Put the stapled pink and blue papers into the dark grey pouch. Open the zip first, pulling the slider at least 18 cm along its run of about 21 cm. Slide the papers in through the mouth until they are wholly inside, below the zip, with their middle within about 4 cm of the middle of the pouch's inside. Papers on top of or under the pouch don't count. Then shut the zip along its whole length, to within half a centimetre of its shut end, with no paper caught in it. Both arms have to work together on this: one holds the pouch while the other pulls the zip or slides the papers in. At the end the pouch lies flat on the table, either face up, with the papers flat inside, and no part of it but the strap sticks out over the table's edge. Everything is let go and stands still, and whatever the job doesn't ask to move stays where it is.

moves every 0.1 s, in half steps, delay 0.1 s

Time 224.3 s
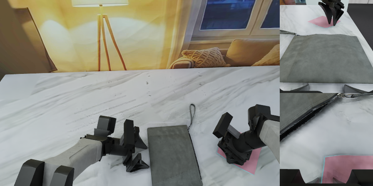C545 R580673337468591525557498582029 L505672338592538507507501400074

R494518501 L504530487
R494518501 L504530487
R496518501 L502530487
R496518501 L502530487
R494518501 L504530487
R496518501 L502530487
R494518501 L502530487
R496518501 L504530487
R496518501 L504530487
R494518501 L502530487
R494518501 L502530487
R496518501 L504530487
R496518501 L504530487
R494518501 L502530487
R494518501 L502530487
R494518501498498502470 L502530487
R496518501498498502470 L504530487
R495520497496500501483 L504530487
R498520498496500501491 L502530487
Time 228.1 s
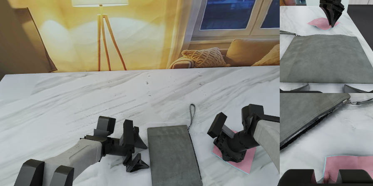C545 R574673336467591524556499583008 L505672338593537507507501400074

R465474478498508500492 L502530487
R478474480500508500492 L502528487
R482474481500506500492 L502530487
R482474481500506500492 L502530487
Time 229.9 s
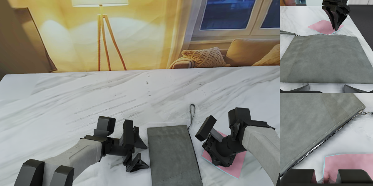C545 R565673332467591524559500581007 L505672338593537507507501400074

R506480501 L502528487
R507480503 L502528487
R507480505 L502530487
R507484505 L502528487
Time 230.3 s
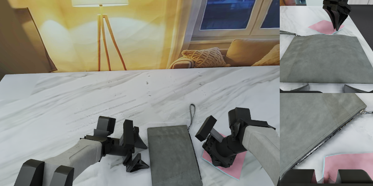C545 R565672331467592523560501580007 L505672338593537507507501400074

R507484505 L502528487
R507484505 L502530487
R507484505 L502528487
R507484505 L502528487
R507484505 L502528487
R507486505 L502528487
R507492505 L502528487
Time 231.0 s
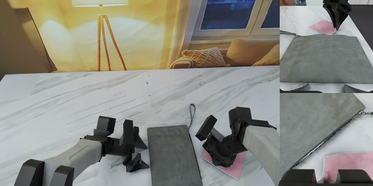C545 R565671332467591524560500580007 L505672338593537507507501400074

R507496505 L502528487
R505498503 L502528487
R503498504 L502528487
R503498505 L502530487
R503498505 L502528487
R505498505 L502528487
R505498505 L502528487
R503498505 L502530487
R503498505 L502528487
R503498505 L502530487
R505498505 L502530487
R505498505 L502528487
R503498505 L502528487
R503498505 L502528487
R485498507502494498493 L502528487
R469498506502490498493 L502530487
R456498507502488498493 L502528487
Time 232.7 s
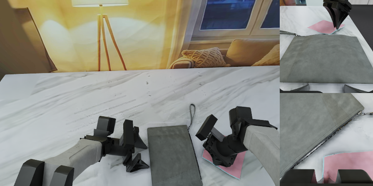C545 R564670331468592524559500581007 L505672338593537507507501400074

R444498507502484500493 L502528487
R444498505502484500493 L502528487
R448498504502486500493 L502530487
R475498487502486500493 L502530487
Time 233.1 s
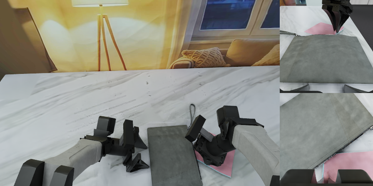C545 R556670332466592521553500585007 L505672338593537507507501400074

R500498469502486500493 L502528487
R512500459500476500493 L502528487
R513502461500464500493 L502528487
R507508474500458502493 L502528487
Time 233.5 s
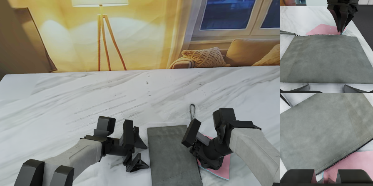C545 R554669328466592519546499589007 L505672338593537507507501400074

R500512478499456504493 L502530487
R494512481499454506493 L502530487
R493512483499456506493 L502528487
R490512490500456508493 L502528487
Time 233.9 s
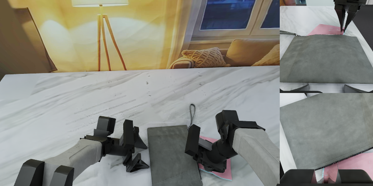C545 R556669325465593512528498596007 L505672338593537507507501400074

R487512494498454509493 L502530487
R486512501498454509493 L502530487
R487518505498454509493 L502528487
R488528500494466509493 L502528487
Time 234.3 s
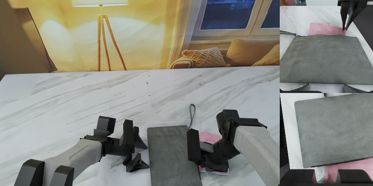C545 R555667324463593507509496600007 L505672338593537507507501400074

R487534496492478510493 L502528487
R487532496494486509493 L502528487
R488528500494492509493 L502530487
R488528502494494509517 L502530487
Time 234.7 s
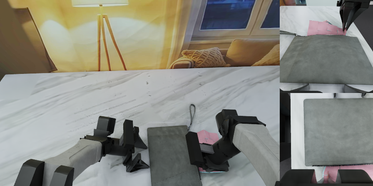C545 R555667324462593502499497600007 L505672338593537507507501400074

R490528502494496509517 L502528487
R488528502494496509516 L502528487
R489528504496496509500 L502530487
R491528504496496509500 L502530487
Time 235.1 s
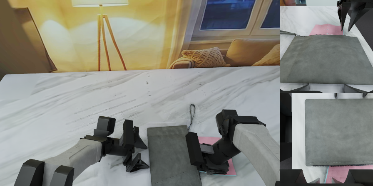C545 R555667323462593502498497600025 L505672338593537507507501400074

R491528504496496509500 L502528487
R491528504496496509500 L502528487
R501506506494496509500 L502528487
R511486506494496509500 L502530487
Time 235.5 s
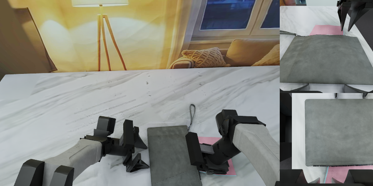C545 R555667323462592502498497600024 L505672338593537507507501400074

R520480510490510512500 L502528487
R520484508485524515500 L502530487
R515502505476534521500 L502530487
R510518500470540522500 L502528487
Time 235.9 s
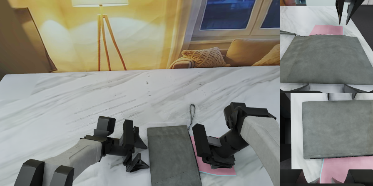C545 R559661326459591503503498600024 L505672338593537507507501400074

R506522499466544525500 L502528487
R506518499468546525500 L502530487
R505514503469548527500 L502528487
R505512503470548524500 L502528487
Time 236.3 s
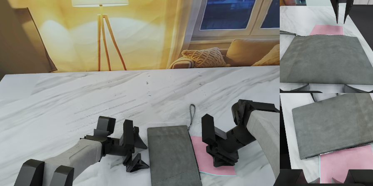C545 R562662328452588503522509597024 L505672338593537507507501400074

R505514505470548524500 L502528487
R505516505469548527500 L502528487
R505516507469548527500 L502530487
R508516509469550527500 L502530487
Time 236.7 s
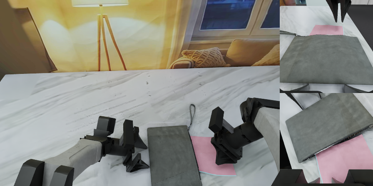C545 R564662330445583505542522588024 L505672338593537507507501400074

R507514507469550527500 L502528487
R505512507471548526500 L502528487
R506512509471548526500 L502528487
R506514511471548526500 L502528487
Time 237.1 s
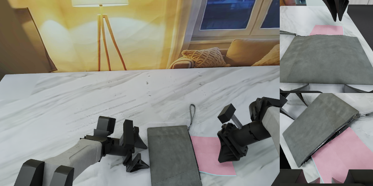C545 R567662331439578510560537571024 L505672338593537507507501400074

R507516513469548527500 L502528487
R507516513469546529500 L502528487
R507516513469546529500 L502530487
R507514513469546529500 L502528487
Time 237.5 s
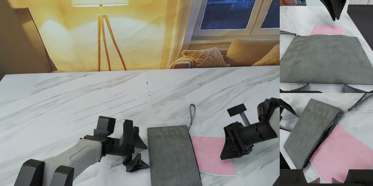C545 R570662333434574516569550552024 L505672338593537507507501400074

R509512513469546529500 L502528487
R509512515469546531500 L502530487
R509514516469546531500 L502530487
R511514516469546531500 L502528487
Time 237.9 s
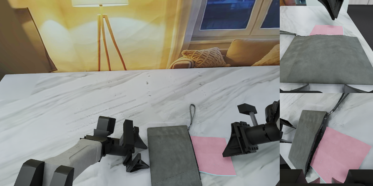C545 R572661334431570521572561533024 L505672338593537507507501400074

R512516520471544530500 L502528487
R513514522473544528500 L502528487
R513516526475544527500 L502528487
R516516527477546527500 L502530487
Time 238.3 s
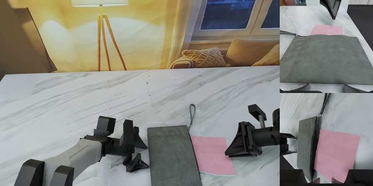C545 R574660335429565527568573505024 L505672338593537507507501400074

R518520529477546527500 L502530487
R517524525475546527500 L502528487
R520520527477546527500 L502528487
R518518527477546527500 L502528487
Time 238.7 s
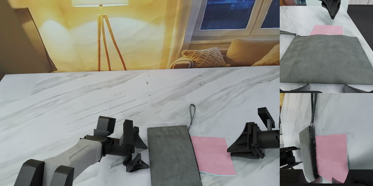C545 R576662337429562533560578484024 L505672338593537507507501400074

R513518526485532519500 L502530487
R511514524496520511500 L502530487
R508510521504512507500 L502530487
R505516515503508505500 L502528487
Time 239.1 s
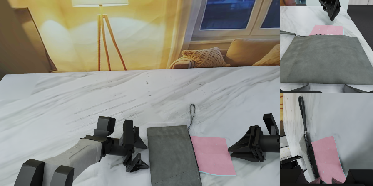C545 R578664338430560538551580468024 L505672338593537507507501400074

R504522511503504505500 L502528487
R504522511505504503500 L502530487
R504520509505504503500 L502530487
R504520507503504505500 L502528487
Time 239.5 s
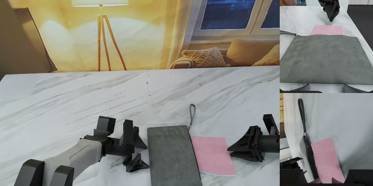C545 R578666339430560539550580468024 L505672338593537507507501400074

R504514507 L502530487
R506510509 L502528487
R505510507 L502528487
R505510507 L502530487
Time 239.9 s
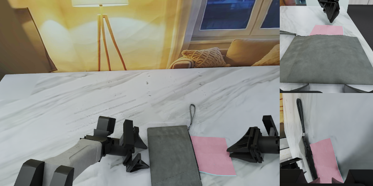C545 R578666339430559539550580468024 L505672338593537507507501400074

R505510507 L502528487
R505510507 L502528487
R505510507 L502530487
R505510507 L502530487
R503512505 L502528487
R501512504 L502528487
R498512500 L502528487
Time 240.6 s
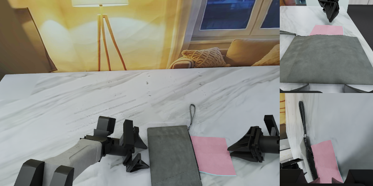C545 R578666340430558541549581469024 L505672338593537507507501400074

R498512500 L502528487
R498512498 L502528487
R498512498 L502528487
R498512498 L502530487
R498512498 L502530487
R498512498 L502528487
R498512498 L502528487
R498512498 L502530487
R498512498 L502530487
R498512498 L502528487
R498512498 L502528487
R498510498 L502528487
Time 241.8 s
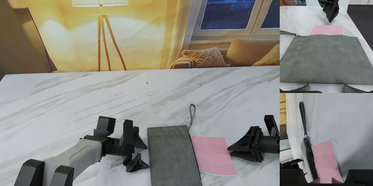C545 R578666340430557542548582469024 L505672338593537507507501400074

R500508498 L502528487
R500504498 L502528487
L502530487
L502530487
